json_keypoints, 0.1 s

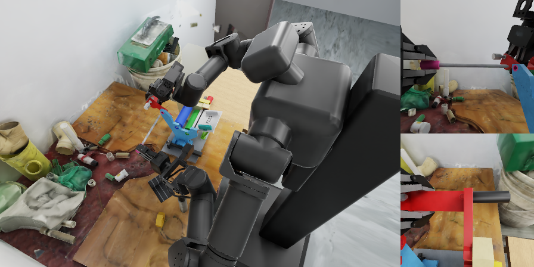R 517 -39 222, 56 5 -83, -83 -7 -56, 35. L 419 197 221, 98 -17 0, 0 0 -100, 18. Camera -1 540 1028, 25 -52 -82, -90 -44 0
{"right": {"points": [450.6, -44.9, 321.9, 540.0, -37.4, 237.6, 494.6, -41.0, 207.0]}, "left": {"points": [300.6, 217.4, 220.7, 418.8, 196.6, 202.0, 418.8, 196.7, 239.8]}}

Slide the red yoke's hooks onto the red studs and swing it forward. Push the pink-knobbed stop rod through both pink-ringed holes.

{"right": {"points": [448.6, -45.7, 320.0, 523.6, -39.4, 226.1, 507.1, -40.7, 214.9]}, "left": {"points": [300.7, 217.5, 220.8, 418.9, 196.7, 210.9, 418.9, 196.7, 230.9]}}
